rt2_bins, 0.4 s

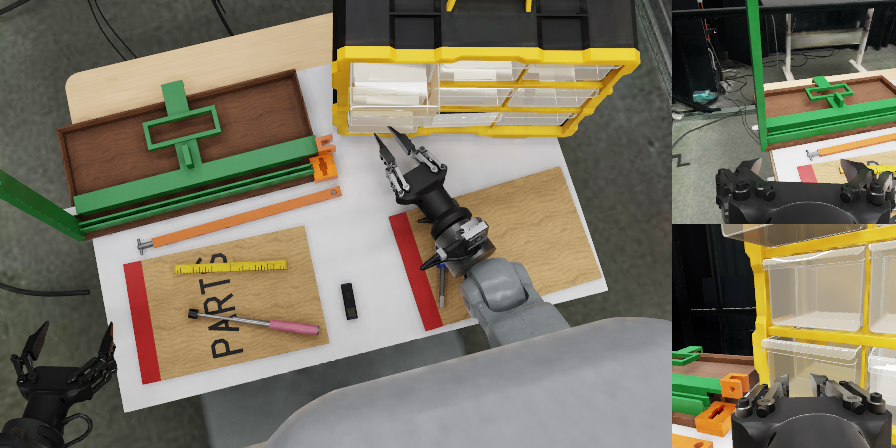R 477 -173 69, 94 31 -14, 31 -95 0, 26. L 286 322 169, 78 -24 -58, -27 -96 3, 89. Camera 120 1 1197, 20 -5 -98, -25 -97 0

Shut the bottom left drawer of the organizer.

0 135 126 128 128 128 128 182 128 128 128 128 128 128 0
